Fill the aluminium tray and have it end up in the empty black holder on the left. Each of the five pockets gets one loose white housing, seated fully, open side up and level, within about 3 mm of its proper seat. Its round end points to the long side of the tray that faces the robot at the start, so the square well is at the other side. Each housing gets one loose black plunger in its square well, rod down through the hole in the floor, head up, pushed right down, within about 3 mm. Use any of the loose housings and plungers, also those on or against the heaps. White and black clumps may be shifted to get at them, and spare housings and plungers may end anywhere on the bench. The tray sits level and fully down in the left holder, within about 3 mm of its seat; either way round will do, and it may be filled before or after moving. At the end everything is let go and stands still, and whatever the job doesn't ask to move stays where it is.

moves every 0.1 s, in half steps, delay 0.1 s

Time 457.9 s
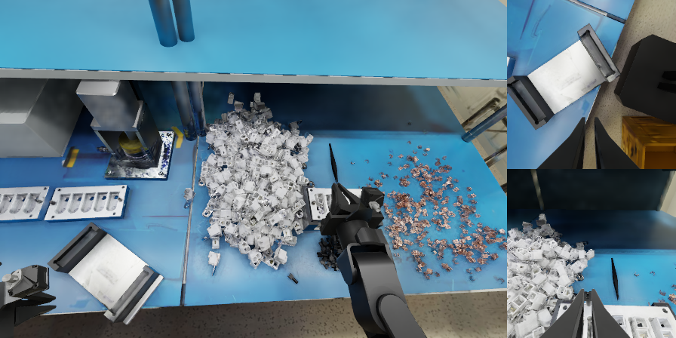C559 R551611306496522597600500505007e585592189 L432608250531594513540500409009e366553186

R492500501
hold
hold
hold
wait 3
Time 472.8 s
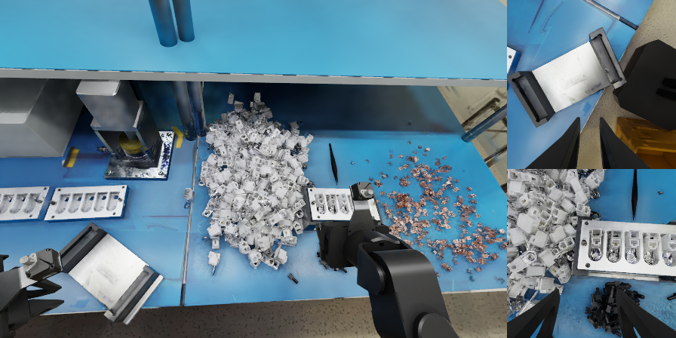C559 R549613286490582556599504511074e592582193 L437608254526595516555499417030e370555190

R559502542476496506526 L589510514498478500513
R546508531484500503513 L558512506498488500507e534506534
R546510529484500503500 L556520502496488500500e534502534
R540516529476492506500 L553520514496476506500
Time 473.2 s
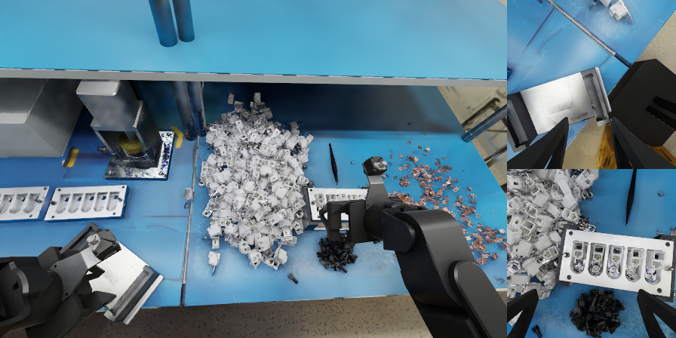C559 R555614291484589543598509518100e594575199 L449612255522596516568497427043e379560197

R540508531484500505500 L553506516500486502500
R536514528484500505500 L567508515500488498500
R523530520477490509500 L555520522500474502500
R529524522482500505500 L539522513498482502500e540498533
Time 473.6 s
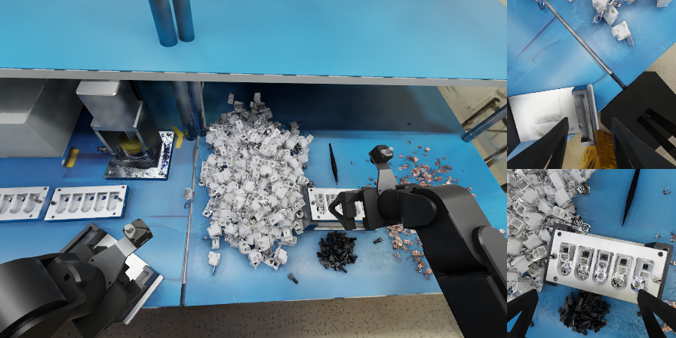C559 R563615296478592532596515523100e593570204 L459612261518596522580499440043e388562204

R511516517488502503500 L558528504496486502500e552498538
R491520509488494503500 L551526515498476506500
R489518507490498503500 L543512521502484502500
R491510507500480498500 L555516516500484500500
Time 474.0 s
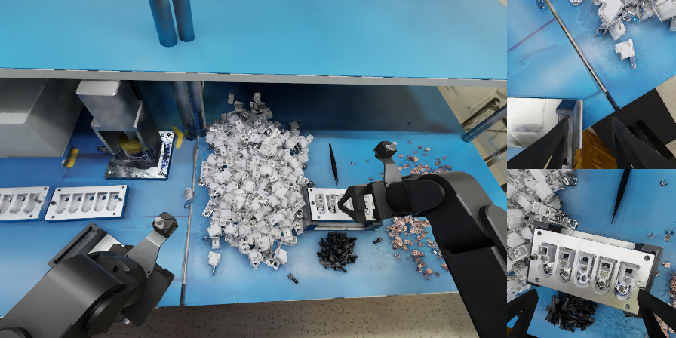C559 R566617298477594526596518521100e591566208 L471617262516596521586497449043e398564209

R488508503509458491500e501468516 L551526521500472502500
R502506502505474490500e501470516 L539526515498480502500e554502526
R512502501507460486500 L554532504498484502500e563504524
R518502501515438481500 L545534515500478504500
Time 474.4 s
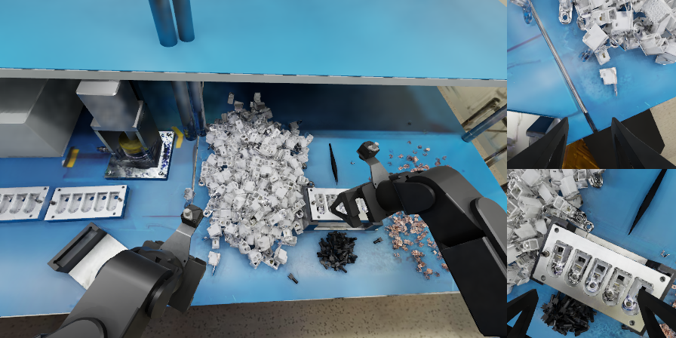C559 R561617298474593526587511548100e590562211 L478621264512597523593498463043e409566214

R526504504509462483500 L539520523502482502500
R524502504507462484500 L539520513500490500500
R518506499511448481500 L527526512500490502500
R518502505509458485500 L519532511498488502500
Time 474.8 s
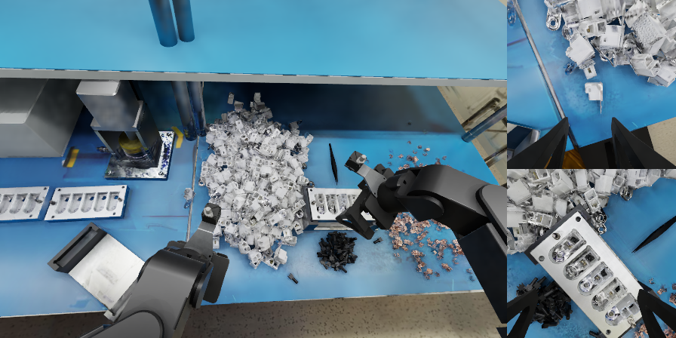C559 R563618298475593526558493581100e589554215 L486625268507597525597500474043e419568216

R508500505503478492500 L518522503498494500500
R508502503507462486500 L510518501
R494502504517428481500 L504518504
R494494506515434479500 L504516500e512498503
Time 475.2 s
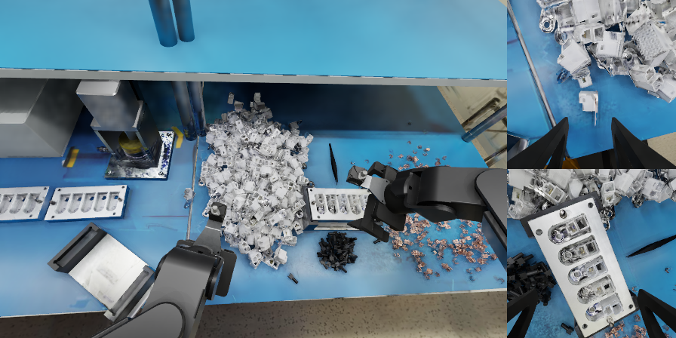C559 R566619298474593526524480595100e587546218 L488628269506597525597500477043e423569217

R489490507513446481500 L506510496e508496503
R482502501507466488500 L504502498
R486506499500490496500
R488508503
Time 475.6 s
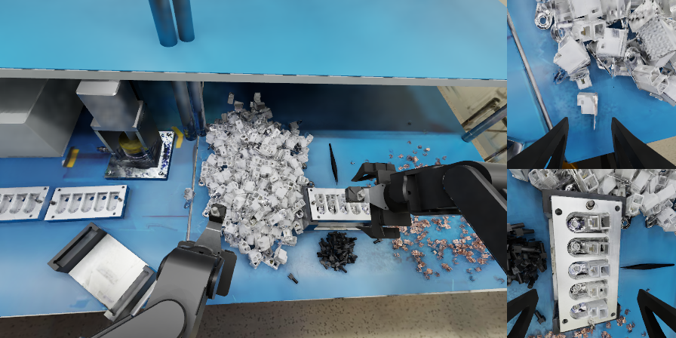C559 R566619299476594526499473596100e585541221 L488630269507597524597499477043e424569217

R488512503 L504498502
R488516503
R490520501
R494522500
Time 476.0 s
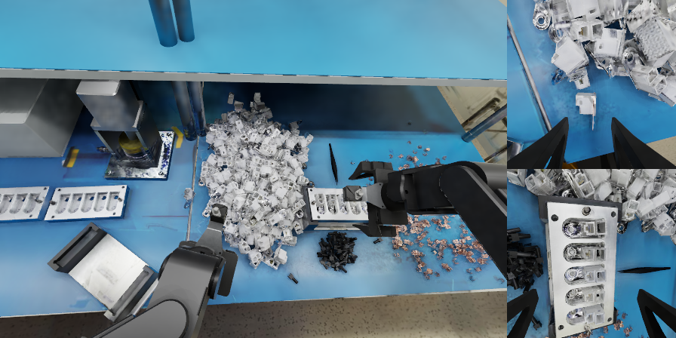C559 R564619300475593527499472596100e584541222 L489630269507597524597499477043e424569217

R498518498
R498512498
R496510500
R496510500
